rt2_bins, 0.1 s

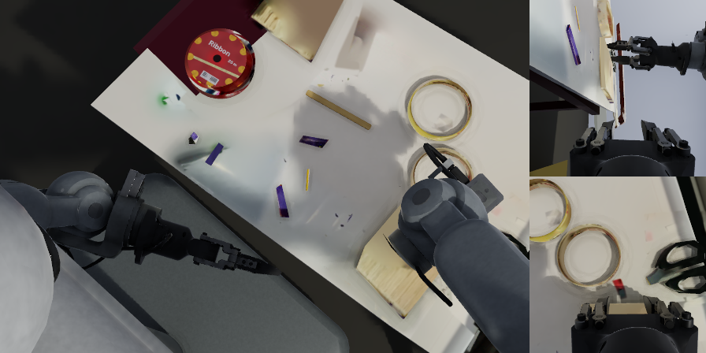R 444 -228 14, 21 -3 -98, -12 -99 0, 50. L 238 -90 61, 42 -90 -7, -5 -11 99, 40. Camera 131 -173 1210, 17 15 -97, 66 -75 0

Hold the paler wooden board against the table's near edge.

0 124 129 128 128 127 132 112 129 123 122 124 130 128 145
